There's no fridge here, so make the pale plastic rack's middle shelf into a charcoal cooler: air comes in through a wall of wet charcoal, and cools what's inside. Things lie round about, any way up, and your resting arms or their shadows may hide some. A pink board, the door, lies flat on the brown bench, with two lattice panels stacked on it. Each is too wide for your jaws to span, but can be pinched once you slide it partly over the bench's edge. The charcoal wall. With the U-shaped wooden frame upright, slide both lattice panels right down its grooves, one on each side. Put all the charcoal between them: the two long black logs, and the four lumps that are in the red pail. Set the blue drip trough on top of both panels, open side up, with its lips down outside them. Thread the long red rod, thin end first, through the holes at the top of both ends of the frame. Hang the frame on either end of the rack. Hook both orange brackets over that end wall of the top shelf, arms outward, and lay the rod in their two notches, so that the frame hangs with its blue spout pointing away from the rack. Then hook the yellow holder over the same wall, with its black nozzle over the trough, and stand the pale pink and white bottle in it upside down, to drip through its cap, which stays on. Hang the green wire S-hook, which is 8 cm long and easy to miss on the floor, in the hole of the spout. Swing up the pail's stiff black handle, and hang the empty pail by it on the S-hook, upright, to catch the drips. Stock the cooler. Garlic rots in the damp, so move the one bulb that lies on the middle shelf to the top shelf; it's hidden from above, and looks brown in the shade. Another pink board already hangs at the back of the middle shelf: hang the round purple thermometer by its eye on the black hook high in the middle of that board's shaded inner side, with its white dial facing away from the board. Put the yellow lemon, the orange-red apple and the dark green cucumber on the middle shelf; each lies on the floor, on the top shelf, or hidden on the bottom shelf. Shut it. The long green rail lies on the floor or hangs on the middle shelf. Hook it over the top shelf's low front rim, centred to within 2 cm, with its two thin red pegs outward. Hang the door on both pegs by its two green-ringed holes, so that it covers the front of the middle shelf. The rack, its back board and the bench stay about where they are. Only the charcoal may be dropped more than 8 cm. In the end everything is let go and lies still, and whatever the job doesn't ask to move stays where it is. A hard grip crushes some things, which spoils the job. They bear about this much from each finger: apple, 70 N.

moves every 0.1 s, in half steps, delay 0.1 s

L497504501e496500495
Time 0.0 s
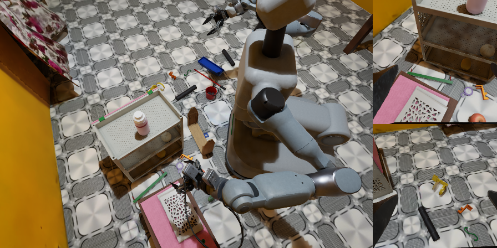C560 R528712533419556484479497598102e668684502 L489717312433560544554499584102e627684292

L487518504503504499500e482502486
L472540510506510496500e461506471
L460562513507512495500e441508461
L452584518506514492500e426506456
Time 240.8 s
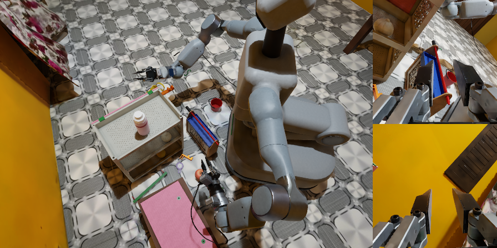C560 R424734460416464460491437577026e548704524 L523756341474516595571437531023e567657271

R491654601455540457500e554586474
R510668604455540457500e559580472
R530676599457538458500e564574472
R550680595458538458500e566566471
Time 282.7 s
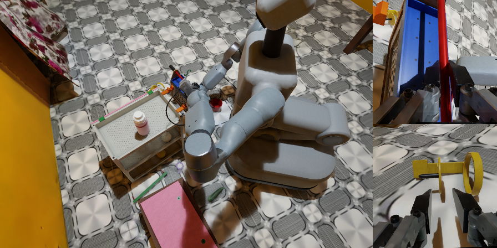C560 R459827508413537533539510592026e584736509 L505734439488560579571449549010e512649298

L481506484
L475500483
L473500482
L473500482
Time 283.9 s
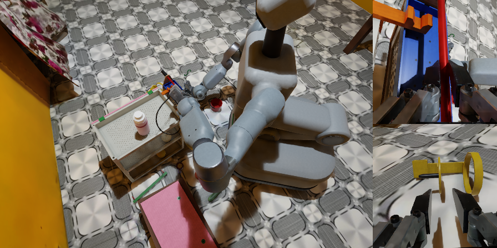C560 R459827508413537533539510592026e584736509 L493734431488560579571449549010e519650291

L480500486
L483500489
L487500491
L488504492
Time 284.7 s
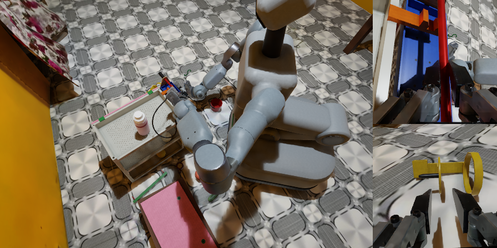C560 R459827508413537533539510592026e584736509 L490736428488560579571450549010e520650290

L498510499
L501510498
L500510500
L500510500
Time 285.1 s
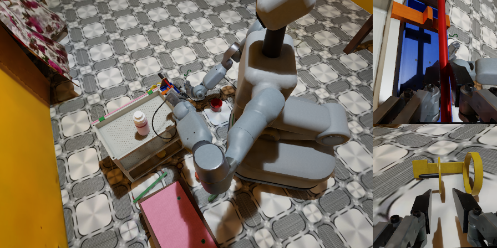C560 R459827508413537533539510592026e584736509 L490737428488560579571450549010e520651290

L500510500
L501512498
L501512498
L501512498
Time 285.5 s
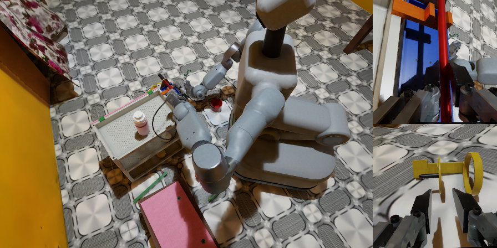C560 R459827508413537533539510592026e584736509 L489739428488560579571450550010e519651291

L500510500
L500506500
L501506498
L501504498
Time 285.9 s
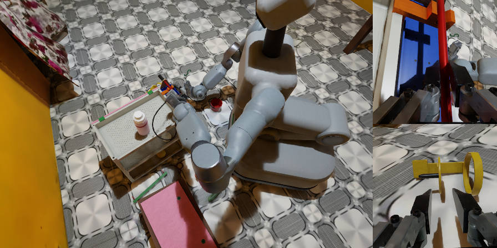C560 R459827508413537533539510592026e584736509 L489740428488560579571450549010e518652291

L501504498
L502504496
L502504496
L501504498
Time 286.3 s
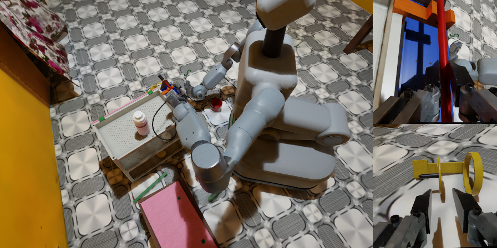C560 R459827508413537533539510592026e584736509 L489740428488560579571450549010e518652291

L501504498
L501504498
L502504496
L502504496
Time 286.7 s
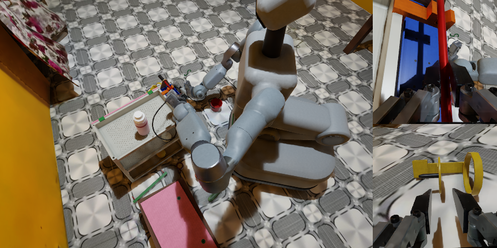C560 R459827508413537533539510592026e584736509 L489740428488560579571450549010e518652291

L501504498
L501504498
L501504498
L503504499
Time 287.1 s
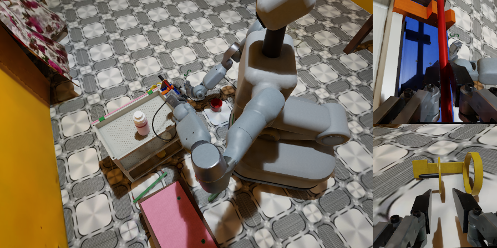C560 R459827508413537533539510592026e584736509 L489740428488560579571449549010e518652291

L501504498
hold
hold
hold
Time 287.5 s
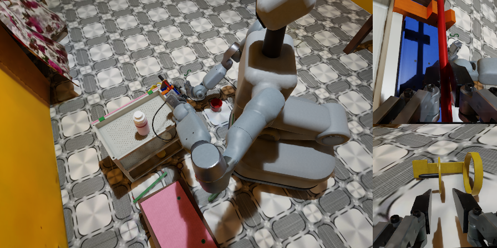C560 R459827508413537533539510592026e584736509 L489740428488560579571449549010e518652291

hold
hold
hold
hold
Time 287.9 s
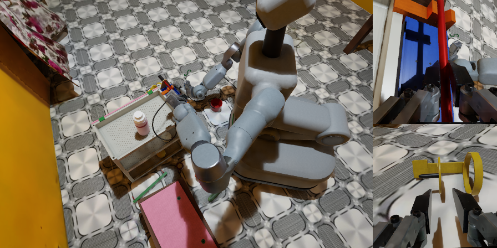C560 R459827508413537533539510592026e584736509 L489740428488560579571449549010e518652291

hold
hold
hold
hold
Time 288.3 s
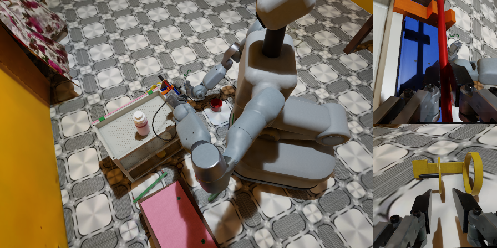C560 R459827508413537533539510592026e584736509 L489740428488560579571449549010e518652291

hold
hold
hold
hold
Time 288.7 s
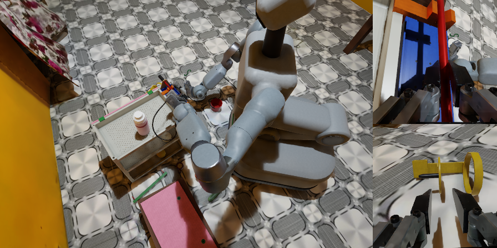C560 R459827508413537533539510592026e584736509 L489740428488560579571449549010e518652291

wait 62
L500502500
L500506500
L500504500500500500520
L500504500500500500520
L500504500500500500517
L498500499500498500505
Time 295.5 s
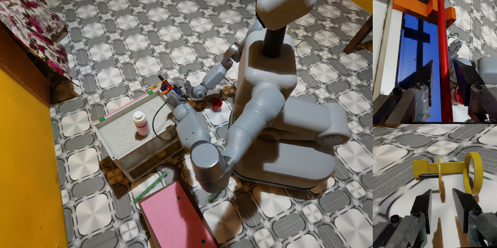C560 R459827508413537533539510592026e584736509 L490741428488560579571449549028e518652291

hold
hold
hold
L503480481
L505464460
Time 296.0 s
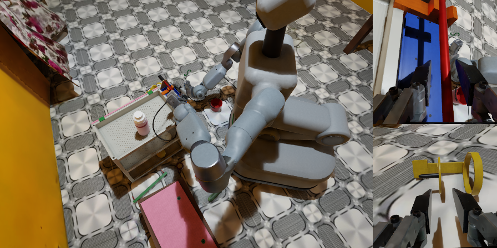C560 R459827508413537533539510592026e584736509 L490740426488561579570449550029e521652289

L504448457
L505440460
L502418479501500503540
L498400495501500503540
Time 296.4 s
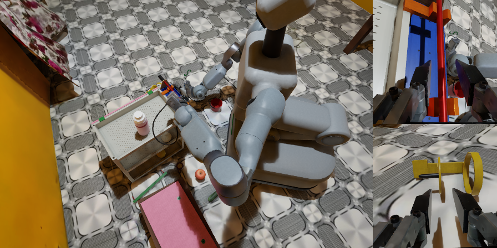C560 R459827508413537533539510592026e584736509 L492730418488561578569449551040e533652281

L496428503503502504540
L495472502503500504529
L497496501501500503517
L497496501501500503508
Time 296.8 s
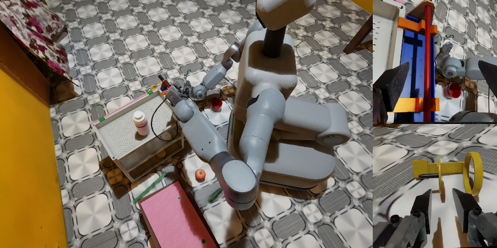C560 R459827508413537533539510592026e584736509 L491721418488560579570450550086e537652279

hold
hold
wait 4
L494498499e501502498
L482500495504498505500e507512495
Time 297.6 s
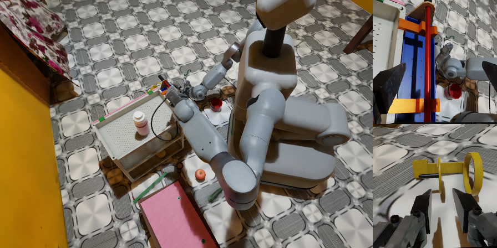C560 R459827508413537533539510592026e584736509 L491720418487560579571450549087e538653279

L464504486508496511500e519524489
L450510475510492516500e528532485
L441514461511490522500e539536482
L442524446511492523500e550538481
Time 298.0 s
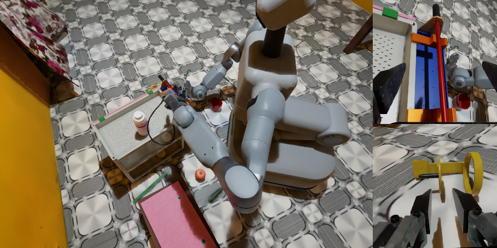C560 R459827508413537533539510592026e584736509 L482721414477551583576456548087e544658276

L447534428505492525500e559536481
L455546412498494526500e566526480
L473556403493498528500e572516483
L489564393487500525500e574504486
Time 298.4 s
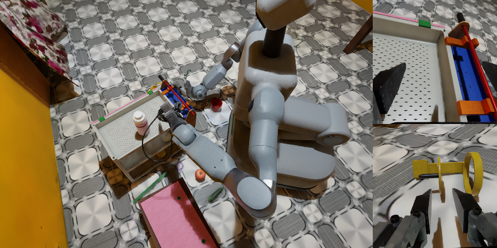C560 R459827508413537533539510592026e584736509 L473728398465545582583474549087e556663273

L507572389483504520500e573494490
L520572391479506519500e566486493
L529570398478508513500e558480496
L536560413478508509500e546478499
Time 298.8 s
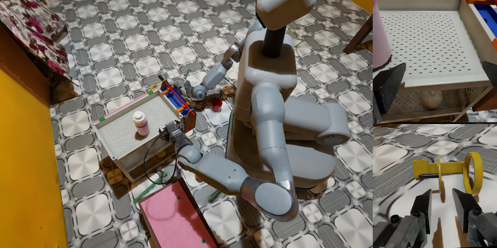C560 R459827508413537533539510592026e584736509 L477742377463550578588494546087e569662271

L528546431483506507500e534480499
L519528458490504502500e518488500
L507514481e504496500
L499504493
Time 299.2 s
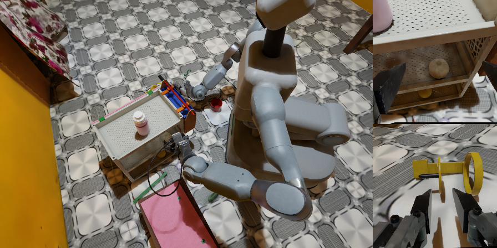C560 R459827508413537533539510592026e584736509 L482748368464556575590500543087e575659271

L500504496
L500504496
L500504496
L499504497
L499504497
L497504496
L497502496
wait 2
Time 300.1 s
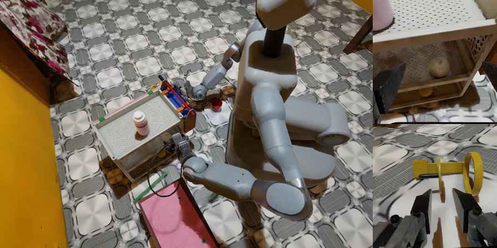C560 R459827508413537533539510592026e583736509 L481748368464556575590500543087e575659271

hold
R489504503
R478508507
R472508510
R472508515
R480508512e493512478
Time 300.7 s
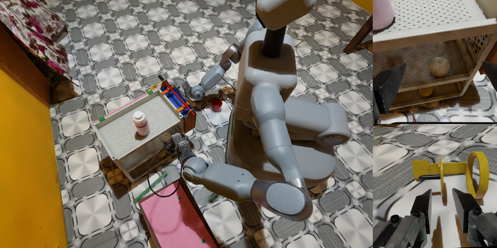C560 R454829509413537532538510592026e580737506 L481748367464556575590500544087e575659271

R480508512e492512476
R482512513
R479514514
R475508514
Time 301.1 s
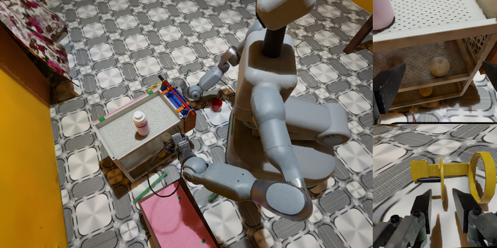C560 R450831510413537532538510592026e578739503 L481748367464556575590500544087e575659271

R475508514
R475508514
R481504511
R492502507
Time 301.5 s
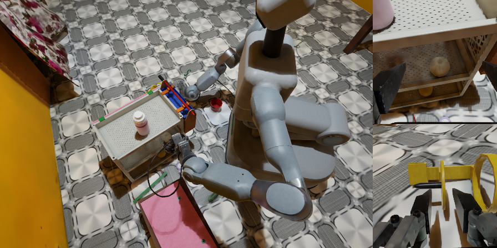C560 R446832512413537532538510592026e574740500 L481748367464556575590500544087e575659271

R497500505e502504492
R499500502500502500473
R502502501500502500473
R503504499500500500484
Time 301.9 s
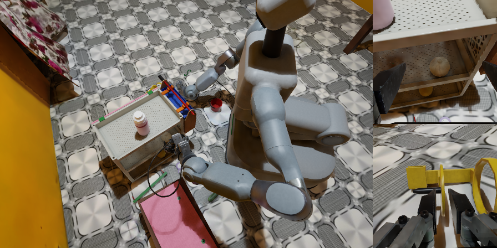C560 R445832512413537533539510592003e573740499 L481748367464556575590500544087e575659271

R504502502
R504502502
hold
R502484501
R502466501
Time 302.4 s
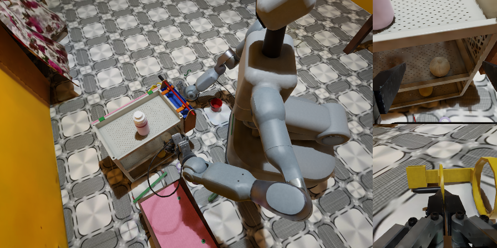C560 R446832512413538533539509592003e574739500 L481748367464556575590500544087e575659271

R498438499
R496424494
R496448491
R496478491
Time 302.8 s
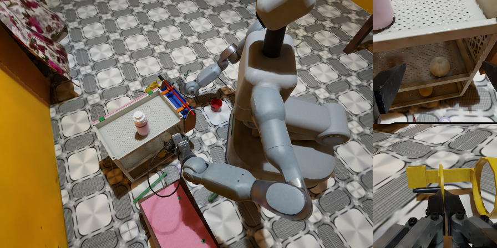C560 R445820513413537533539509592003e578737507 L481748367464556575590500544087e575659271

R500498496
hold
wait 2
R496492498e501500503
R487472491504494505498e504498505
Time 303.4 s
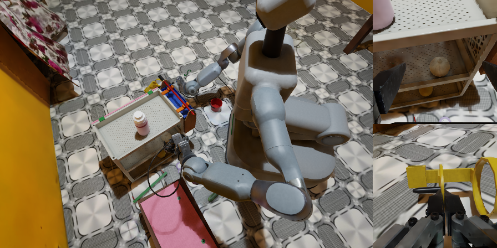C560 R445819512413537532538509592003e580736508 L481748367464556575590500544087e575659271

R472440481509488509498e508494511
R462412474514484512498e510492516
R453380465519480516498e513490518
R451354459523478521498e516488522
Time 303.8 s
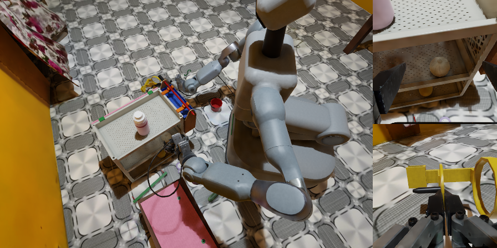C560 R438803506407527526527501596003e581735511 L481748367464556575590500544087e575659271

R456330459529478526498e519486525
R462308456535478529498e520484526
R472292454538480531498e522482527
R484278456541482534498e521480529
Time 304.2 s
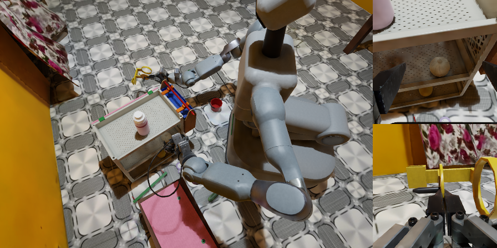C560 R431766497401503514513479597003e585732515 L481748367464556575590500544087e575659271

R500272455543484535498e522480527
R516274456544490536498e520480526
R528280454544492538498e519480525
R542294454541494539498e518480523
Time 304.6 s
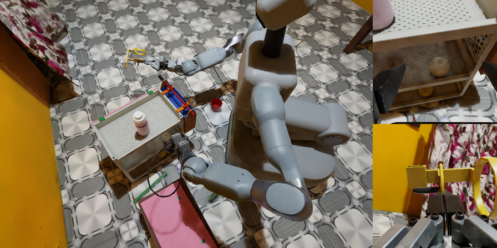C560 R434716487404472499515447584003e589727521 L481748367464556575590500544087e575659271

R549316457538498535498e517482520
R551342461532500530498e514484516
R549370466525500526498e511486514
R540404475519500521498e508490511
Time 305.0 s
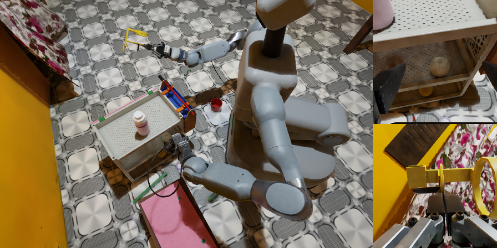C560 R444687479412454491527434570003e592725524 L481748367464556575590500544087e575659271

R525444486512502513498e506494505
R512478495504502505498e503498504
R503494499
hold
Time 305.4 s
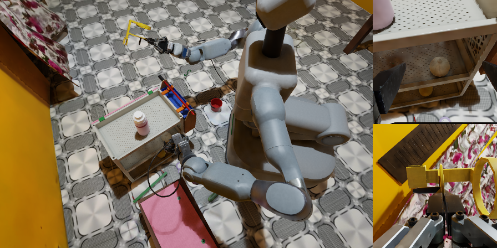C560 R446682478413451490530433568003e593723525 L481748367464556575590500544087e575659271

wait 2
R506506483507498499498e505492507
R527530438523492494498e516478522
R557564383543482486498e531456536
R593596350558476483498e543436549
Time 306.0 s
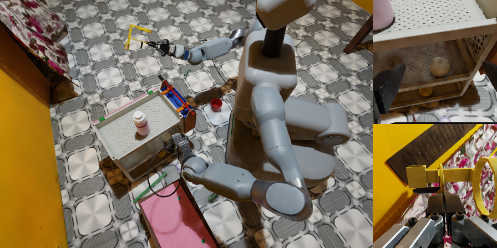C560 R454691462412461473522417551003e597716531 L481748367464556575590500544087e575659271

R622616345564474481498e544420554
R645626356564472481498e543412551
R656614380558474483498e540408545
R647594409546478485498e531416536
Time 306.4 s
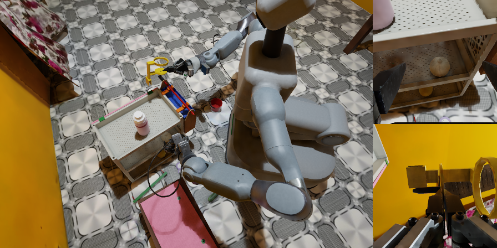C560 R482715436416490446505401510003e604701540 L481748367464556575590500544087e575659271

R621562434532482490498e521432524
R577536463520488492498e512456515
R532512485506496496498e506482505
R508502497
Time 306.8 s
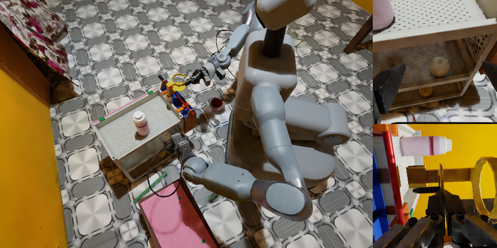C560 R495722430420500440501400498003e607692543 L481748367464556575590500544087e575659271

hold
hold
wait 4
R501504498
R501508498
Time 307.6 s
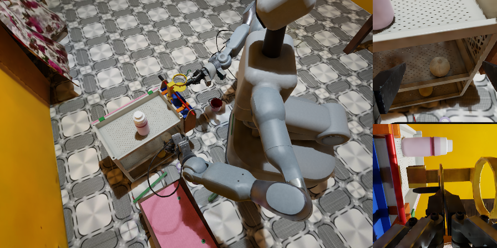C560 R495722430420500440501400498003e607692543 L481748367464556575590500544087e575659271

R498510499
R497512501
R499510502
R499510502
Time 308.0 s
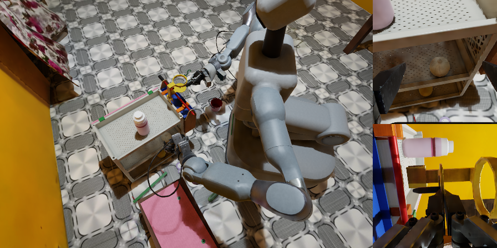C560 R495723429420500440501400499003e607693543 L481748367464556575590500544087e575659271

R499512502
R499512502
R499514502
R497510501
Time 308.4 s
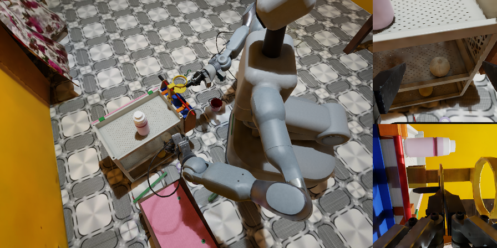C560 R495725430420500440501400499003e607694543 L481748367464556575590500544087e575659271

R497510501
R500510500
R500512500
R499514502
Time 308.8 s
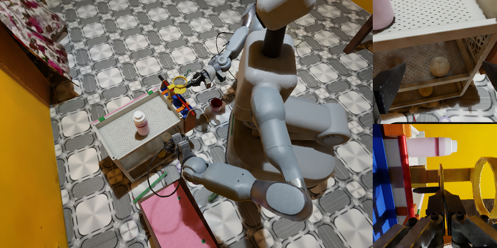C560 R495726429420500440501400499003e607694542 L481748367464556575590500544087e575659271

R499510502
R499510502
R499512502
R499514502
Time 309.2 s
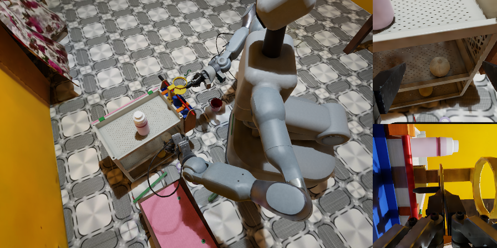C560 R495727430420500440501400499003e607695542 L481748367464556575590500544087e575659271

R499516502
R500512500
R500512500
R499512502
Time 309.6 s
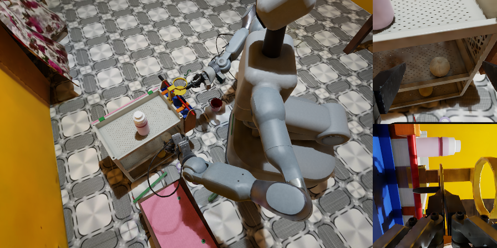C560 R495729429420500440501400499003e607696542 L481748367464556575590500544087e575659271

R499514502
R499514502
R499512502
R499512502
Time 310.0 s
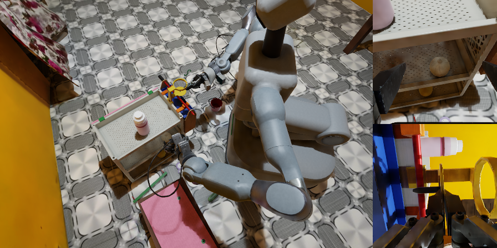C560 R495731430420500440501400499003e607697541 L481748367464556575590500544087e575659271

R500514500
R500514500
R499514502
R499510502
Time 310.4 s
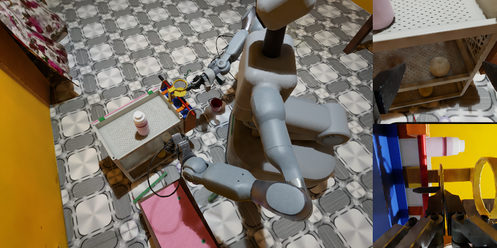C560 R495732430420500440501400499003e607698541 L481748367464556575590500544087e575659271

R499508502
R499506502
R500506500
R500504500
R499504502
R499504502
R499504502
R499504502
R499504502
R499504502
R499504502
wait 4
R500502500499500497514
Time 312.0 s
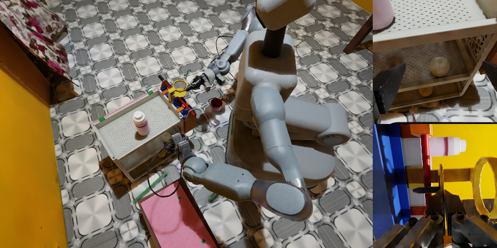C560 R495733430420500440501400499003e607698541 L481748367464556575590500544087e575659271

R500500500499500497514
R501498498500500500511
R501496498
R501496498
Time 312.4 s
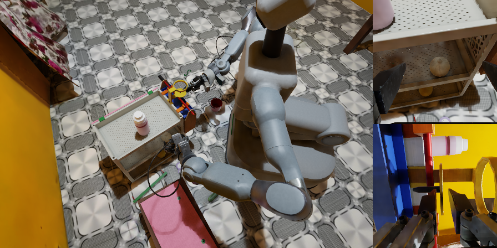C560 R495734430420501441500400499015e608697541 L481748367464556575590500544087e575659271

R501494498
R501494498
R509496505
R519496512
R526496515
R526496515
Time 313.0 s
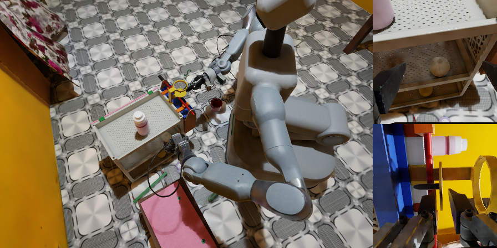C560 R499734433420501441500400499015e609693542 L481748367464556575590500544087e575659271

R525494513
R525490513
R525486513
R524488515
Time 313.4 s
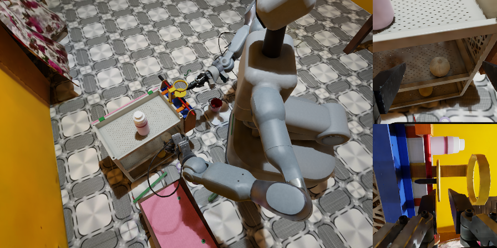C560 R503733436420501441500400499015e610687544 L481748367464556575590500544087e575659271

R520490510
R529464517
R541436525
R547420526499498502540
